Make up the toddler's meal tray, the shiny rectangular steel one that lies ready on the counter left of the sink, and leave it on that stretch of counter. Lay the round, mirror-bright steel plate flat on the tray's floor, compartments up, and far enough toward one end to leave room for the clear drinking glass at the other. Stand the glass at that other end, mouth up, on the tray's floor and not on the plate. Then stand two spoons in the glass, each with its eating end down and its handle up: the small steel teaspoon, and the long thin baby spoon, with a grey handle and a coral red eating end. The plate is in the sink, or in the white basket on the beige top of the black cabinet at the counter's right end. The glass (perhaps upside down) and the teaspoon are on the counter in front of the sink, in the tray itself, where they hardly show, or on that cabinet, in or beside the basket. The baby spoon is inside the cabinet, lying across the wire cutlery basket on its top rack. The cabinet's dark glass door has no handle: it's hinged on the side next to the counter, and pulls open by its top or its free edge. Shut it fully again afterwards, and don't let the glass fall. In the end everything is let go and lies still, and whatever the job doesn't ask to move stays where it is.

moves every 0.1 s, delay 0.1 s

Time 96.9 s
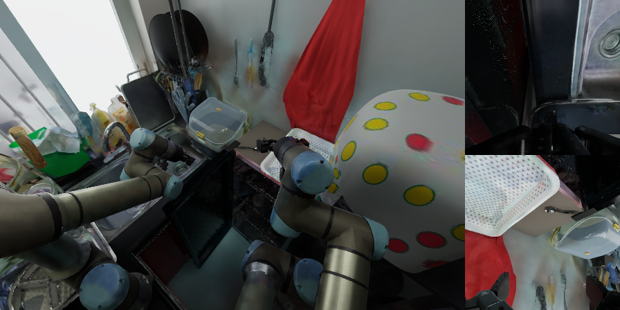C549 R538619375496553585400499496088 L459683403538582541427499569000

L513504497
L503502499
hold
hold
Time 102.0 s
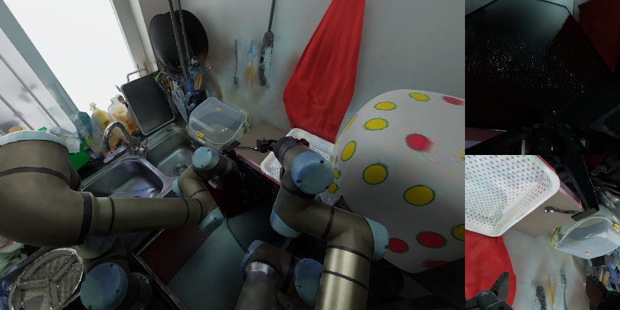C549 R538619375496553585400499496088 L511684386539582542428500569000

L506500502
L505500502
L505499502
L504499502
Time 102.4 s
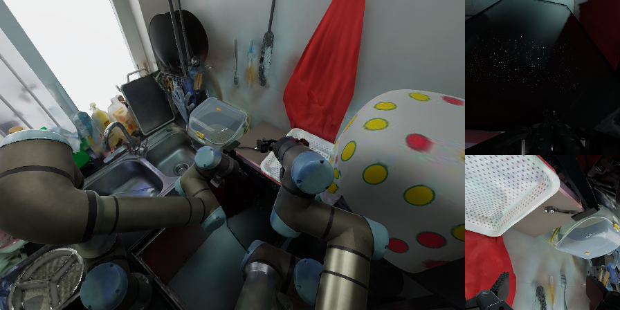C549 R538619375496553585400499496088 L513685387539582542428500569000

L504499502
L504500502
L503500502
L503500501
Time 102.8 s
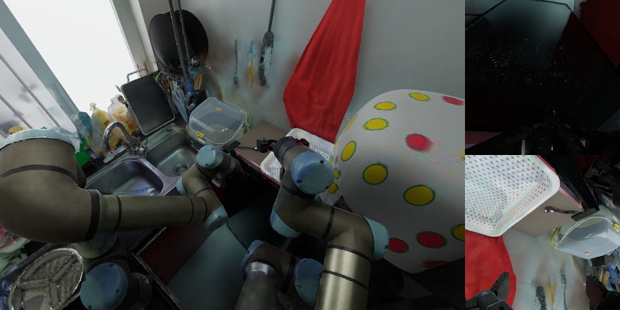C549 R538619375496553585400499496088 L514685387539582542428500569000

L503499501
L503499501
L503499502
L503499502
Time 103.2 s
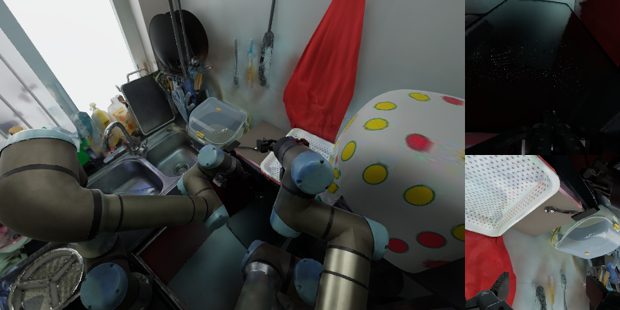C549 R538619375496553585400499496088 L515685388539582542428500569000

L503499502
L503499501
L503500501
L503500501
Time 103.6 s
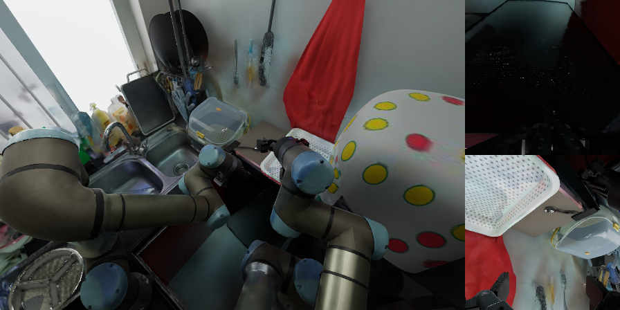C549 R538619375496553585400499496088 L516685388539582542428500569000

L502500501
L502499501
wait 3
L501499501
L502499501
L502499501
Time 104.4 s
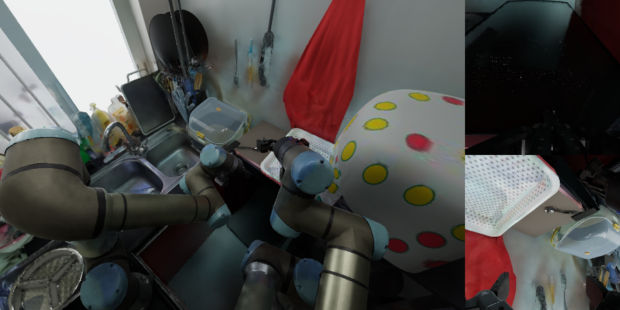C549 R538619375496553585400499496088 L517685389539582542428500569000

L501500501
L501500501
L502500502
L502499502
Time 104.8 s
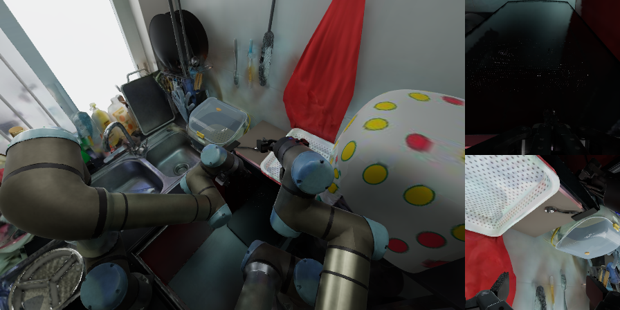C549 R538619375496553585400499496088 L517685389539582542428500569001

L502499502
L500500500
hold
L499499499
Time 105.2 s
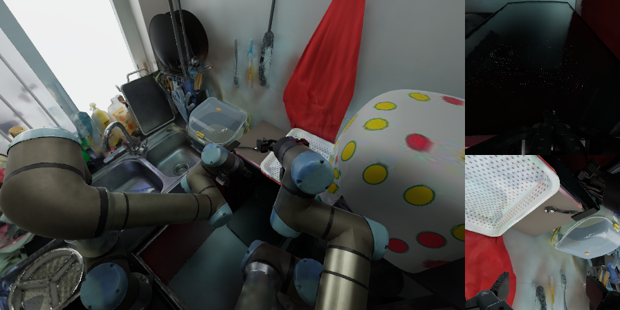C549 R538619375496553585400499496088 L518685389539582542428500569001

hold
L490492494
L482485488
L475470493499500500526
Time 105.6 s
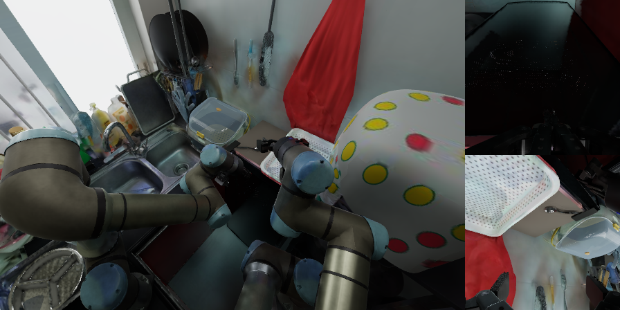C549 R538619375496553585400499496088 L515682387539582542428500569001

L476461503499500500526
L480453520500500500540
L484453527501500500534
L491470521500500500522
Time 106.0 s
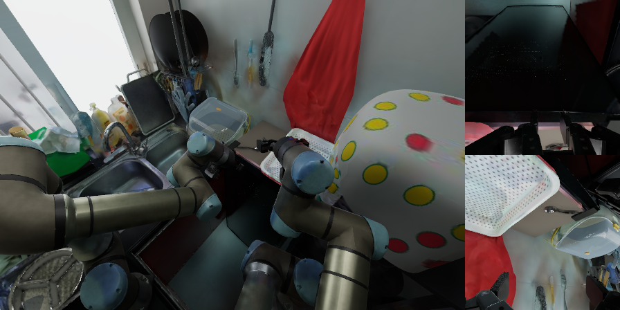C549 R538619375496553585400499496088 L507667392539582541427500569042

L495487508500500500509
hold
hold
hold
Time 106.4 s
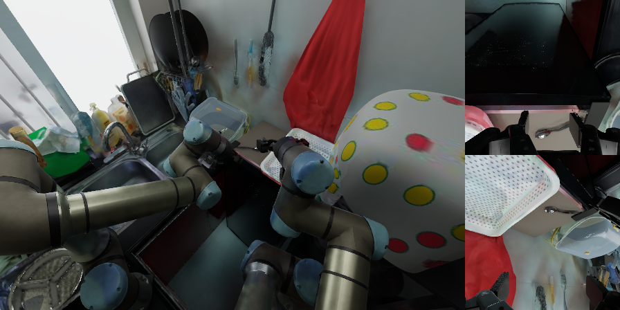C549 R538619375496553585400499496088 L506664394539582541427500569051

hold
L501499501
L504500503500504502500
L508501507499508505500
L511504511499512507500
L513504515499515509500
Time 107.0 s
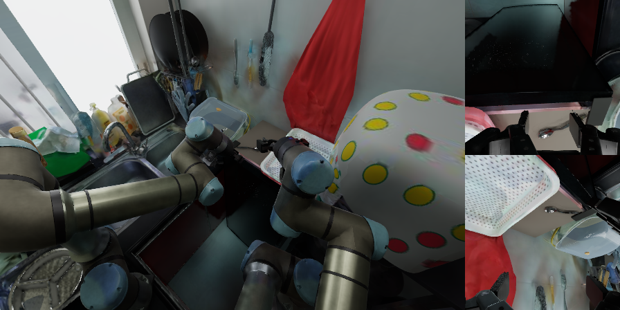C549 R538619375496553585400499496088 L508664396538584538433497575051

L514505518499518509500
L515506520498520510500
L515507521497522510500
L515507522496523509500
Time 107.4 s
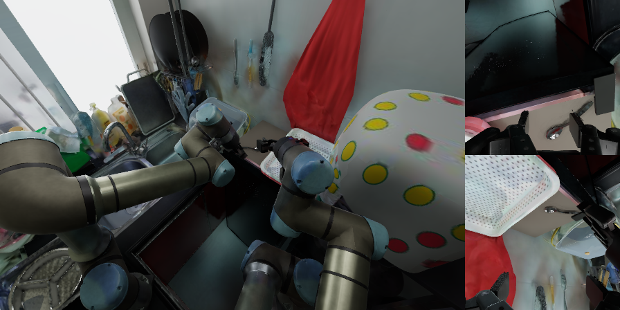C549 R538619375496553585400499496088 L513666403536590526455492589051

L513507523496524508500
L511508523496524506500
L509507522496524505500
L508507521496522503500
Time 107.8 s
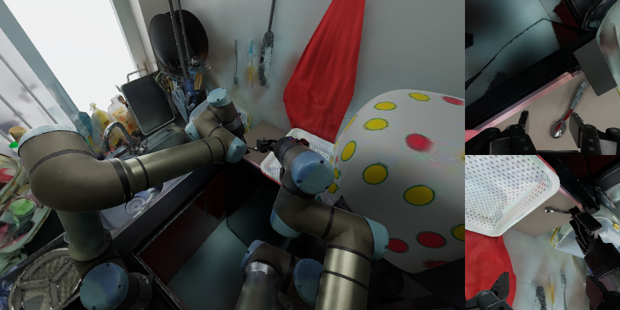C549 R538619375496553585400499496088 L518668411534594511485494599051

L506506519496520502500
L504505516496517501500
L502504513497514500500
L502504510498510499500
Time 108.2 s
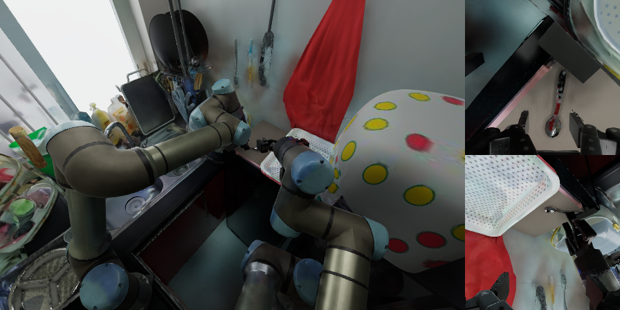C549 R538619375496553585400499496088 L519670417534594499508499600051

L501503507499506499500
L500502503
hold
hold
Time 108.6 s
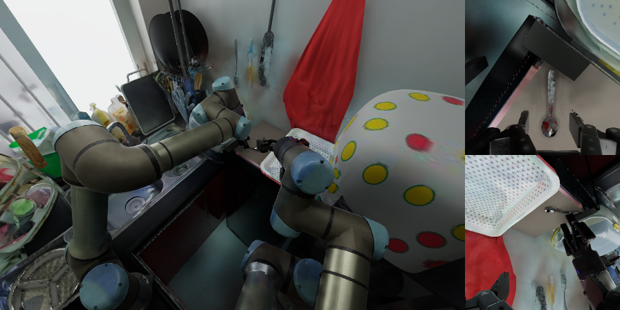C549 R538619375496553585400499496088 L520670419534594496513499599051

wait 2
L500504501
L500507501
L500509501
L500508501
L500507501
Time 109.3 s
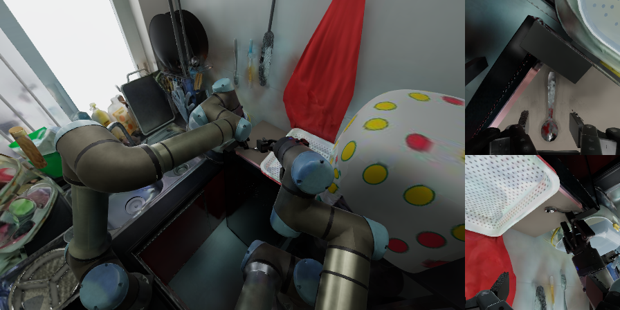C549 R538619375496553585400499496088 L519673419534594496513500599051

L500506501499500501500
L500505501
L500505501499500501495
L500504501500500500495
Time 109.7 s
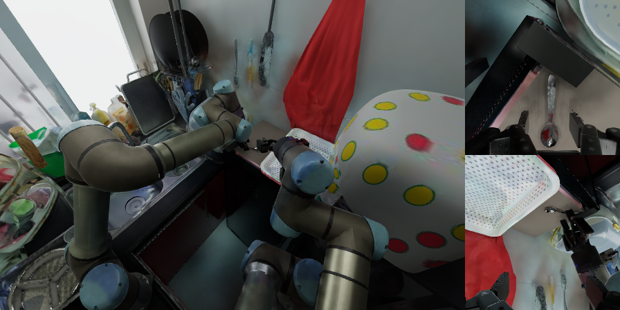C549 R538619375496553585400499496088 L519675419533594495513501599050

L500504501500500500495
L500504501
L500504501
L500503501
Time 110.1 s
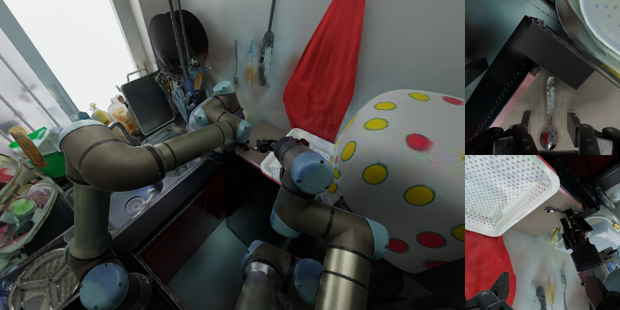C549 R538619375496553585400499496088 L519676420533594495513501599046

L500503500
L500504500
L500504500
L500504501
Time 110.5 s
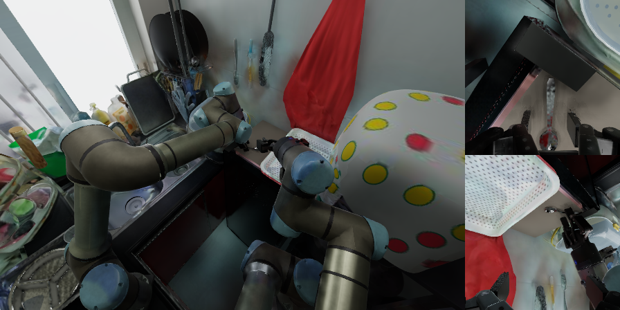C549 R538619375496553585400499496088 L519677420533594495513501599046

L500503501
L500503500
L500503500
L500503500
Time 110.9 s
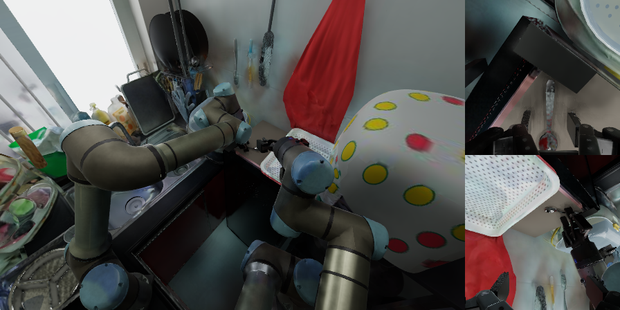C549 R538619375496553585400499496088 L519678420533594495513501599046

L501503501
L500502500
L500502500500500500460
L500500500500500500460
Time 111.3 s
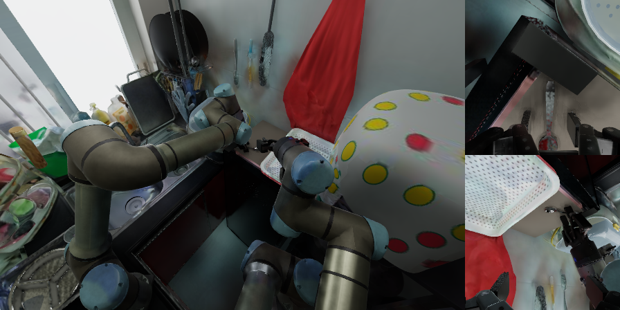C549 R538619375496553585400499496088 L519679420533594495513501599043

L500499500500500500460
L500499500500500500475
L500499500500500500491
L500499501500500500492
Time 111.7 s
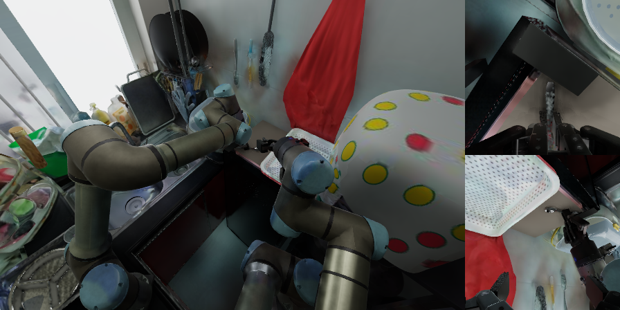C549 R538619375496553585400499496088 L519679420533594495513501599009

L500499501500500500492
L501499501
L501500500
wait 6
L497478495500499500492
L493456490500498501492
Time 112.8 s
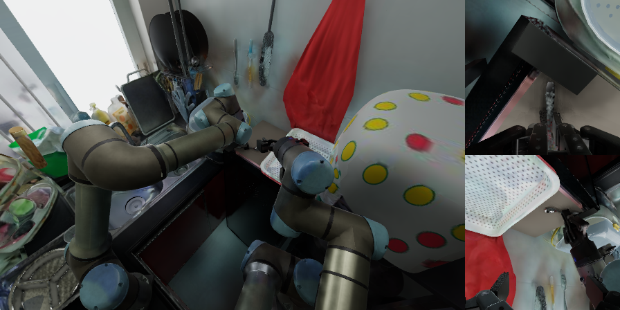C549 R538619375496553585400499496088 L519678420533594495513501599009

L479445480500495504492
L468452474500492507492
L458460468500489510492
L456461468501488510492
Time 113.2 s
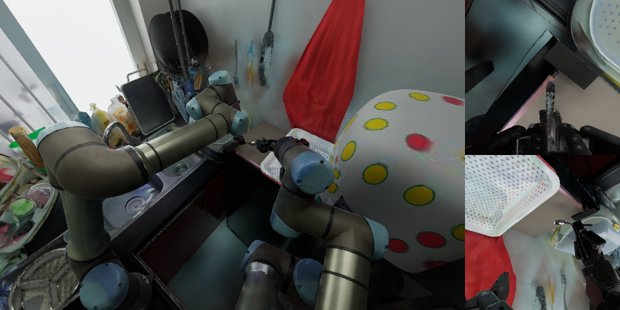C549 R538619375496553585400499496088 L510659411526597497503502600009

L454462467501488511492
L454462467500489510492
L454463466500489511492
L454463466500489510492
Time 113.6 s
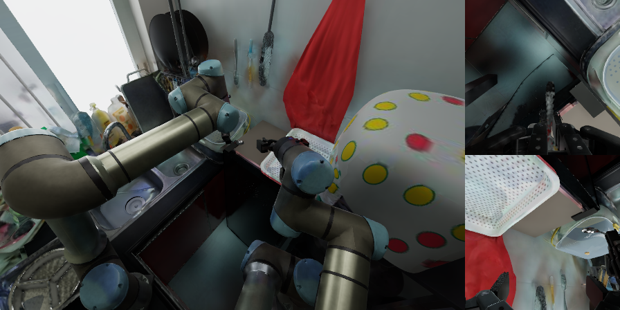C549 R538619375496553585400499496088 L493646398513599499488502599009

L454463466500488511492
L454463466500488510492
L472476479500492506492
L488489491501497502492
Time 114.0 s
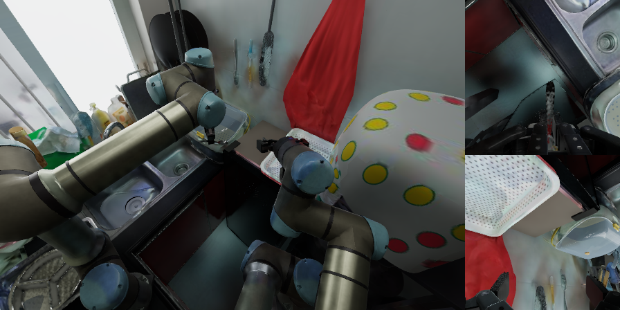C549 R538619375496553585400499496088 L478634386500600500474500597009

hold
hold
hold
hold
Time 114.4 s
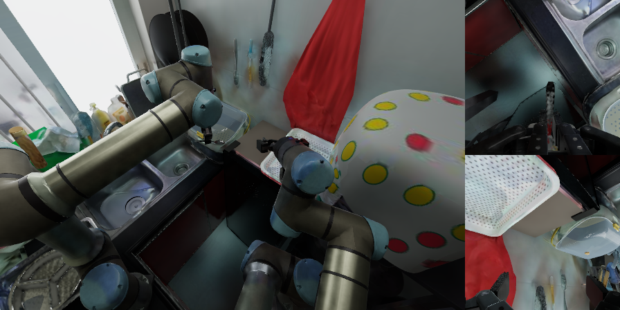C549 R538619375496553585400499496088 L478633386500600500474500597009

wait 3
L489506503499498502492
L457522511498492508492
L410545518495485516492
L364564515491478524492
L401544507493484517492
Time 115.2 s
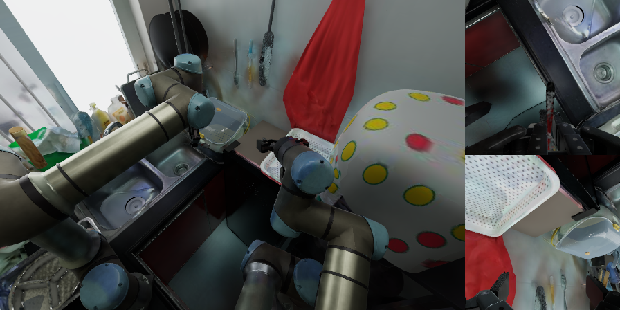C549 R538619375496553585400499496088 L450647390484598493459500591009

L383547492491481520492
L355554471487478525492
L372546473488481521492
L377539453486482520492
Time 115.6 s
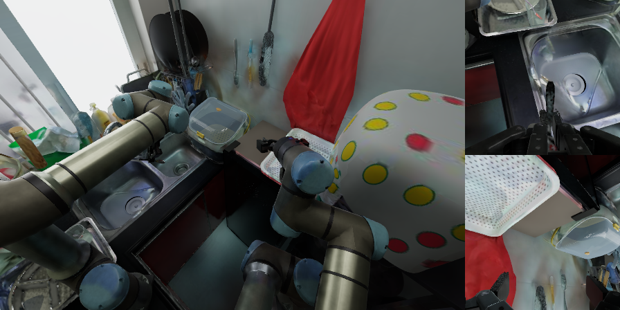C549 R538619375496553585400499496088 L402665381462588472437498578009

L368538428481480521492
L384533434483483519492
L405523426483486516492
L412519412482486515492
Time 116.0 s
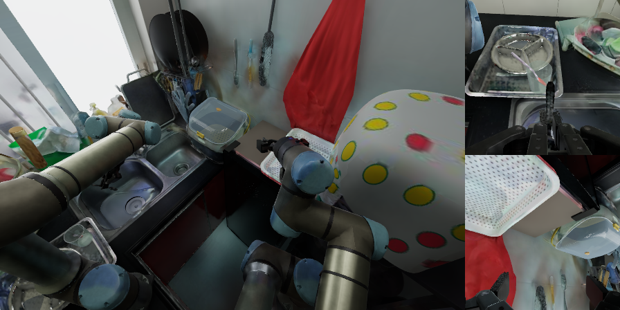C549 R538619375496553585400499496088 L366675359453572449425498566009

L424516421484487512492
L447509432486491508492
L460506439488493506492
L461506439488492506492
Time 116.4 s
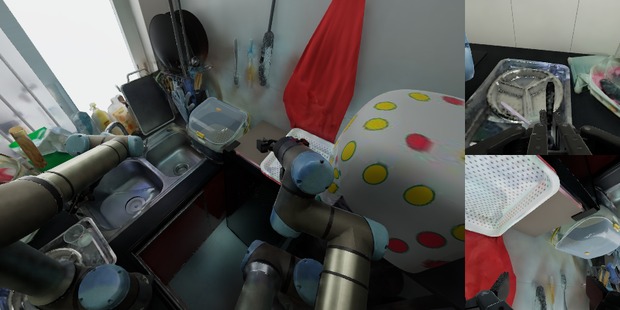C549 R538619375496553585400499496088 L340681328454551427415499553009

L485502474495496502492
L496500494
hold
hold
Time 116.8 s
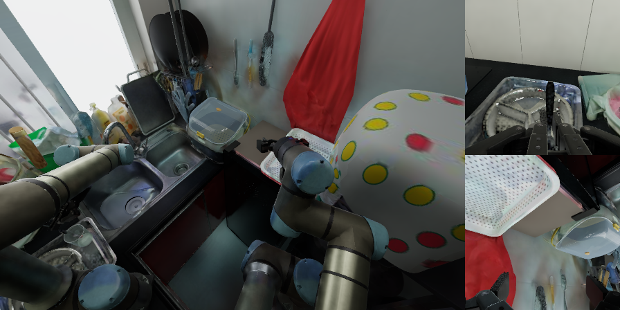C549 R538619375496553585400499496088 L337681321456547424414500550009

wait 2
L501506500
L501512500
L501517499
L500516499
L500516499500501501492
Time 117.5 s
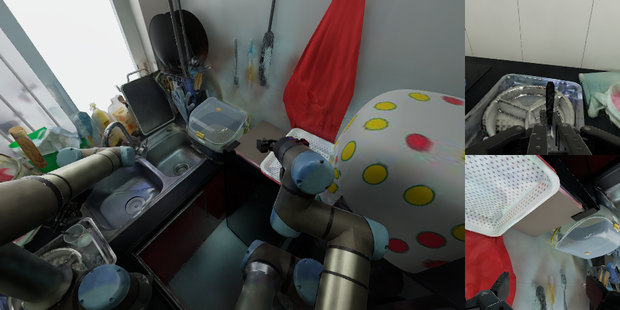C549 R538619375496553585400499496088 L337686321456547424414500550009

L500512500
L500511500
L500510500
L500511500
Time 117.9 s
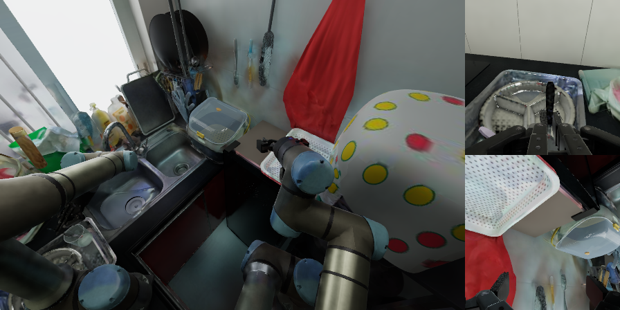C549 R538619375496553585400499496088 L337690321455547424414500551009

L500510500
L500509500
L500508499
L500507500
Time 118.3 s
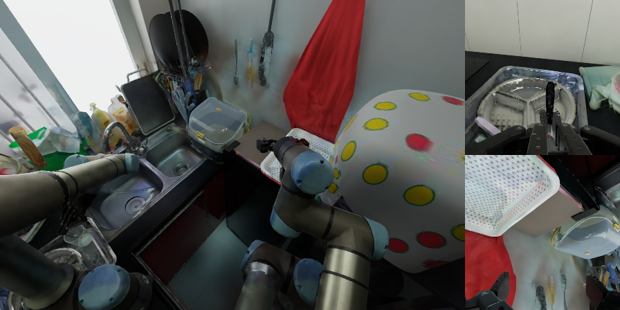C549 R538619375496553585400499496088 L337693321455547424414500551009

L500506500
L500505500
L500505499
L500505499
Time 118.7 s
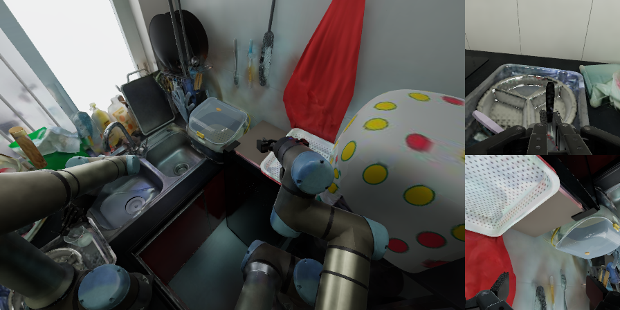C549 R538619375496553585400499496088 L337695321455547424414500551009

L500505500
L500505500
L500504500
L500504500
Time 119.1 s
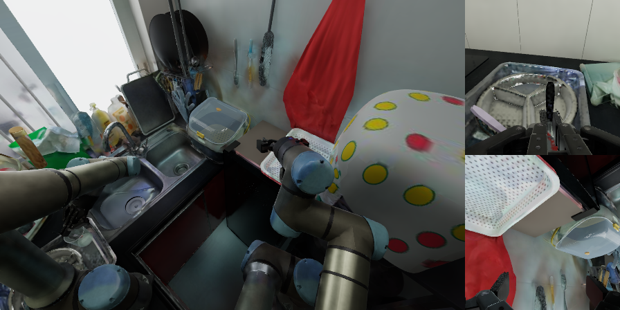C549 R538619375496553585400499496088 L337697321455547424414500551009

L500503500
L500503500
L500503499
L500503500
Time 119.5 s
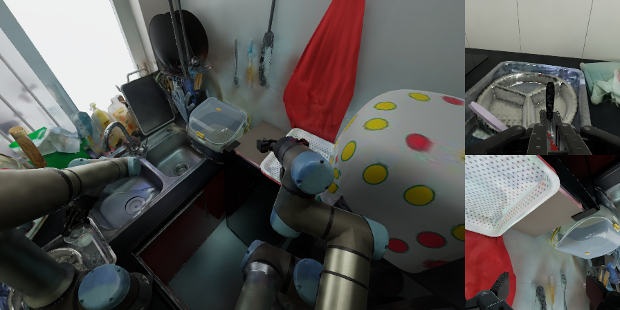C549 R538619375496553585400499496088 L337698321455547424414500551009

L500503500
L500503500
L500503500
L500504499
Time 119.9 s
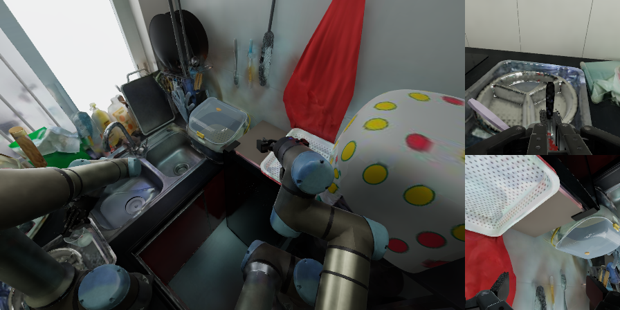C549 R538619375496553585400499496088 L337699321455547424414500551009

L500503500
L500503500
hold
hold
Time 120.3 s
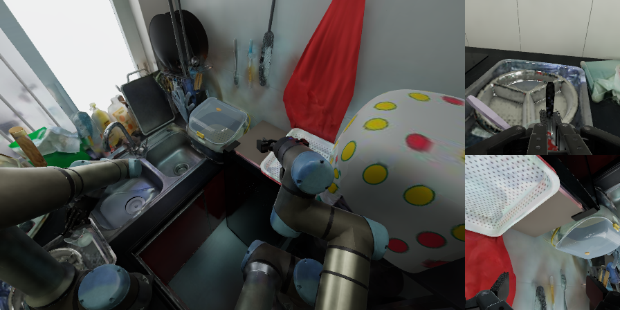C549 R538619375496553585400499496088 L337700321455547424414500551009

hold
hold
L500501500499500500516
L500500500499500500516
L500500500500500500516
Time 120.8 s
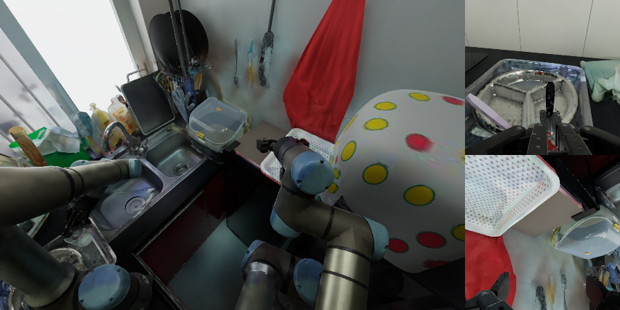C549 R538619375496553585400499496088 L337700321455546424414500551021

hold
hold
hold
hold
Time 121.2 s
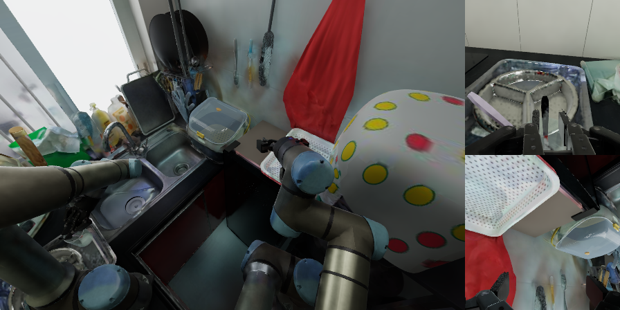C549 R538619375496553585400499496088 L337700321455547424414500551025

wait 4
L506480509
L511460517501500499500
L516453527508500495521
L517462528513500491521
L518469531517500489540
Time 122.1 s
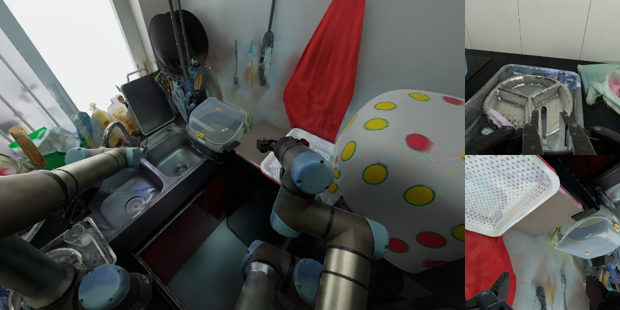C549 R538619375496553585400499496088 L341686329457555428414500551041

L519470532517500488526
L519471532518500488540
L519471532518500488529
L511482520512499493521
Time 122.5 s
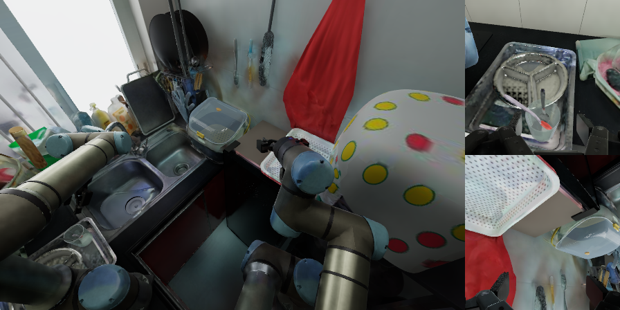C549 R538619375496553585400499496088 L348675341467575443414500551077

L504492509505499497511
hold
hold
hold
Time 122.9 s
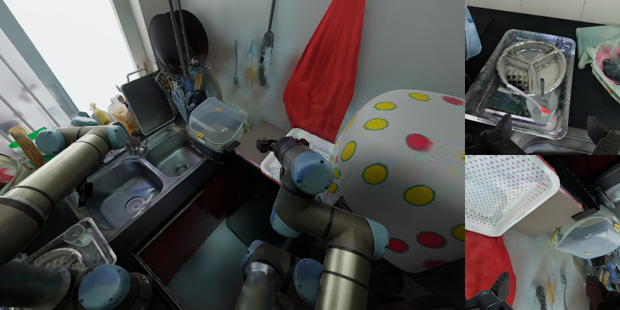C549 R538619375496553585400499496088 L349673343469579447414500550088

hold
hold
hold
hold
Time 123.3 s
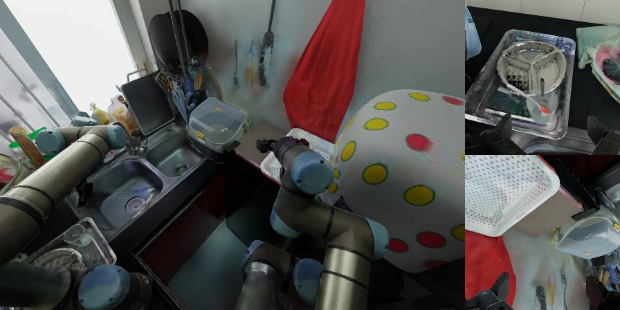C549 R538619375496553585400499496088 L349673343469578446414500550088

hold
hold
hold
hold
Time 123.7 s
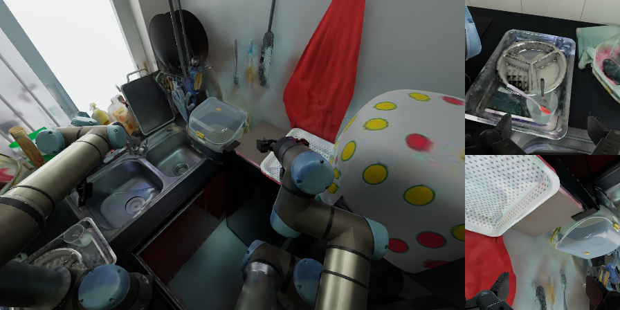C549 R538619375496553585400499496088 L349673343469578446414500550088

hold
hold
hold
hold
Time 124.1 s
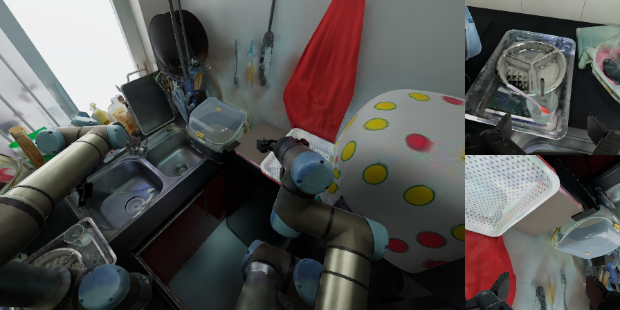C549 R538619375496553585400499496088 L349673343469578446414500550088

done
